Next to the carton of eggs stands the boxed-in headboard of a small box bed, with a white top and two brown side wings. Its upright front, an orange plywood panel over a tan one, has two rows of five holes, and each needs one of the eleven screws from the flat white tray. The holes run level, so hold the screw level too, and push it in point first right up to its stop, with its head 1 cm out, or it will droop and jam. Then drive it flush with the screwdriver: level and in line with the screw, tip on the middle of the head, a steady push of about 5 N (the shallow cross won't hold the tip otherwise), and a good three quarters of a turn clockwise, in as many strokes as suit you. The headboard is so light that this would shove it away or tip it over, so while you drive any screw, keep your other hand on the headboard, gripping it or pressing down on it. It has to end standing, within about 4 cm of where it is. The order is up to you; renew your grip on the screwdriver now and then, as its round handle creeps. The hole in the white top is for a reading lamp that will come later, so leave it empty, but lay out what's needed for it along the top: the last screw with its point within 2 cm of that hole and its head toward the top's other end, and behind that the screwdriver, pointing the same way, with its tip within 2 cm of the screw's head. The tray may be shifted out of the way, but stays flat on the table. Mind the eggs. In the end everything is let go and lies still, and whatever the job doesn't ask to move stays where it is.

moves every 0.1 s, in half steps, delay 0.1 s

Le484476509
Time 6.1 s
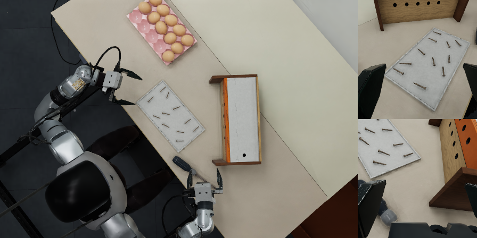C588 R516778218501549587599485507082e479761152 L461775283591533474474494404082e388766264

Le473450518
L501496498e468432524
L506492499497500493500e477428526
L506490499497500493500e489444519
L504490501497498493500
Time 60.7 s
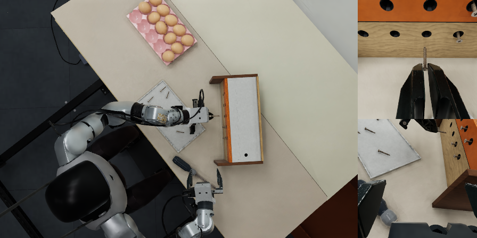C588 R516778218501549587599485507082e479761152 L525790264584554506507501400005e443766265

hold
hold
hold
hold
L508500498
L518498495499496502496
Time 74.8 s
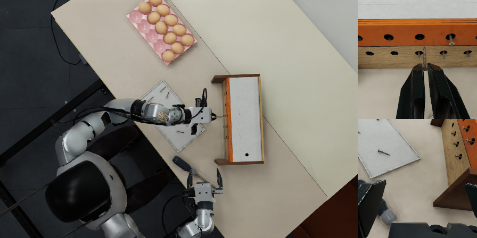C588 R516778218501549587599485507082e479761152 L526779263585553502503500400005e446762267

hold
L509500504499496502496
L519500508498492503496
L525504513498492503496
L524504514499494502496
L518504513
L513506506
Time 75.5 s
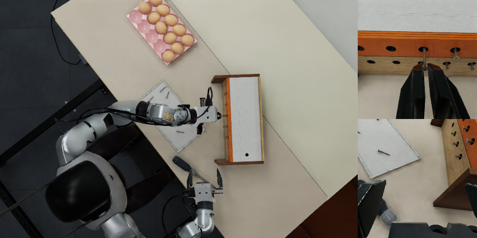C588 R516778218501549587599485507082e479761152 L530778264584554505506500400005e450759265

L514504505
L517502504
L514502505
L512502504
L510502502
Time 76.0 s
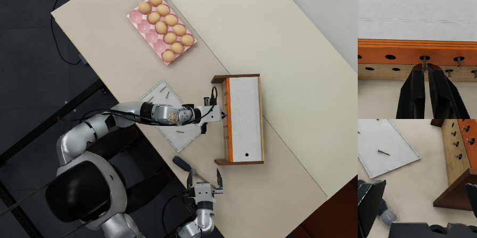C588 R516778218501549587599485507082e479761152 L533779264584554505507499400005e452757264

L507502505
L502500504
hold
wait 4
L501500503501500498520
L501500503500500500520
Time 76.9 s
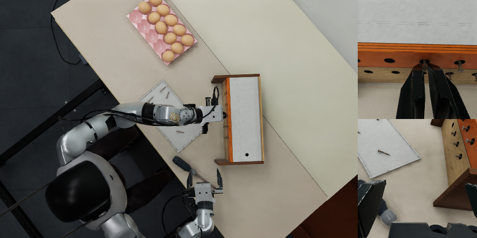C588 R516778218501549587599485507082e479761152 L535779264584554505506500400008e453756263

L494500501500500500514
L488502499
L475500495
L462500495
L443508495499508502500
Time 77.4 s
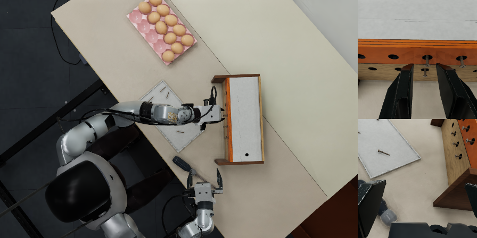C588 R516778218501549587599485507082e479761152 L532779265584554506507501400024e451758265

L431514494499514502500
L434514493499514502500
L435512489499518502500
L431516491498518503500
L422522493498518503500
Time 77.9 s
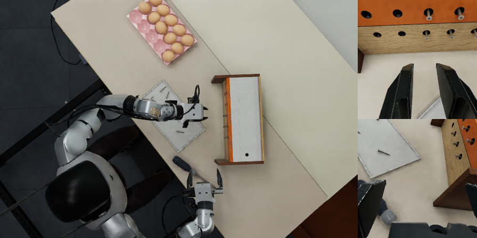C588 R516778218501549587599485507082e479761152 L518783266583556500499502400024e438764271

L422520490496520502500
L421518491499520502500
L424516491497520501500
L425516492497520501500
L424516494497518501500
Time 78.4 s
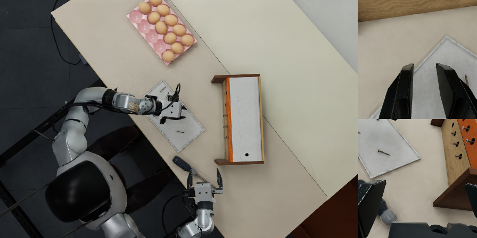C588 R516778218501549587599485507082e479761152 L499789266580559489485502401024e421766276

L425516496497518501500
L426516498498518499500
L430514500498516499500
L440510499499514497500
L454506500499510497500
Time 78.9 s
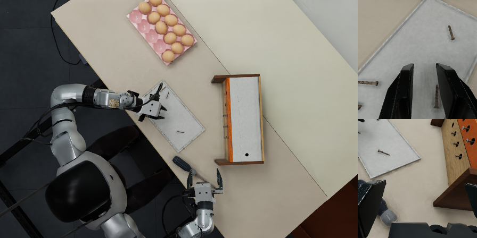C588 R516778218501549587599485507082e479761152 L482795266576561478473499404024e404761278

L463504501501508498500
L466506503500508500500
L471506504500506500500
L475506505
L478506507502502501500
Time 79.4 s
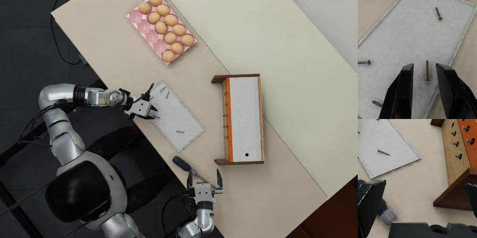C588 R516778218501549587599485507082e479761152 L474796265575560472466499406024e397758277

L478506507
L479508505501502503500
L478510507
L481508506499502502500
L485506507
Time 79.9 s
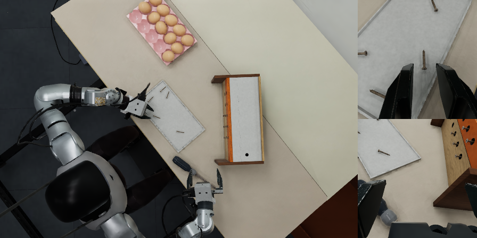C588 R516778218501549587599485507082e479761152 L471797266574560470464499407024e394756276

L491504506
L491504506
L491506506
L492506504
L492506504
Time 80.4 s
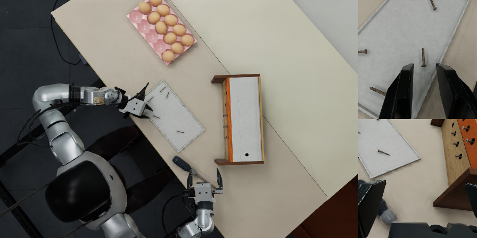C588 R516778218501549587599485507082e479761152 L470797266574560470463499407024e393755276

L495504504
L496502502
hold
hold
hold
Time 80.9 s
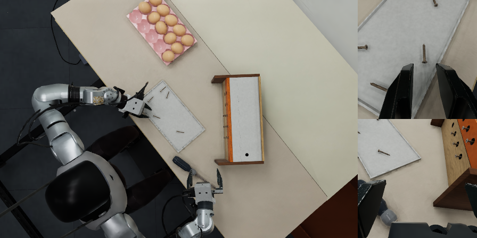C588 R516778218501549587599485507082e479761152 L469797266574561470464499407024e393755276

hold
L507508497502500501492
L512512494500500500492
L516516491
L512518494
L512516494
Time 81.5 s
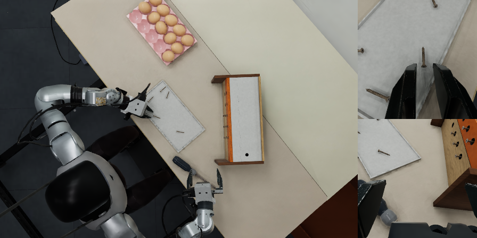C588 R516778218501549587599485507082e479761152 L471799265574560470463498407017e394757276

L510516492
L506512495
L504510498
L504510498
L504508498
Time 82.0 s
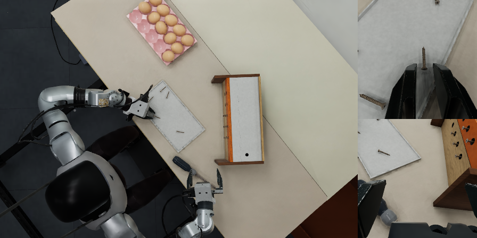C588 R516778218501549587599485507082e479761152 L472802265573561470463498407017e396760275

L502502497
L503498495
L503498495
L503498495
L503498495
L503498495
L502498497
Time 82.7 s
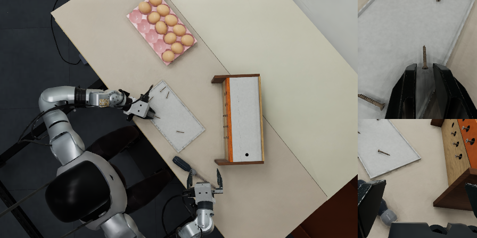C588 R516778218501549587599485507082e479761152 L472803265573561470464498407017e396760275

hold
hold
hold
L500500500500500500484
L500500500500500500484
hold
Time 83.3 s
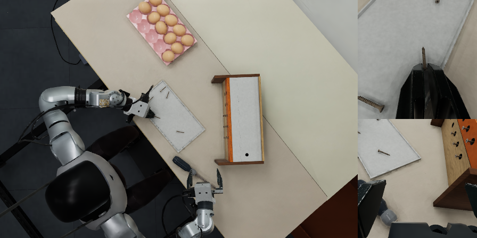C588 R516778218501549587599485507082e479761152 L473802264573561470463498407005e397760275

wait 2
L516482501500498500496
L531464504501494498496
L552466509498486499496
L565478511497482498496
L569490513497482501496
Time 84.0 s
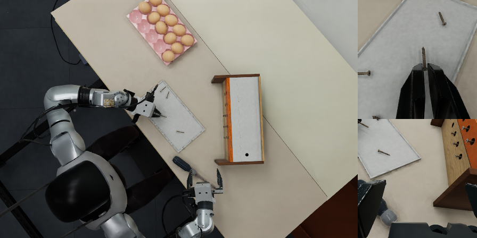C588 R516778218501549587599485507082e479761152 L480796265577558473467501406005e401761276

L563500517498480503496
L567500519498478503496
L567498519499480502496
L568496521499480502496
L568496521499480502496
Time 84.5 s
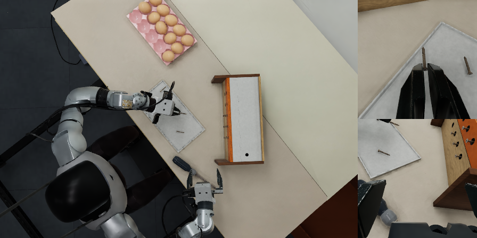C588 R516778218501549587599485507082e479761152 L497793267581556483479500402005e417767276

L568496521500480500496
L569496523500480500496
L567494522500480500496
L558494521502482501496
L544496518502486501496
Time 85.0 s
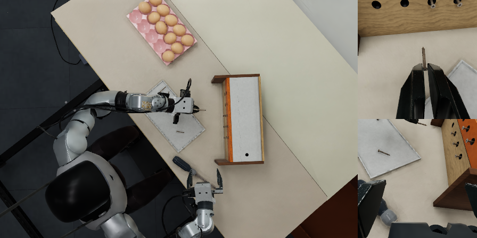C588 R516778218501549587599485507082e479761152 L514791270584554493493499400005e432767272

L536496515503490499496
L534494511501492498496
L530492509501492498496
L526492508501494498496
L523492506
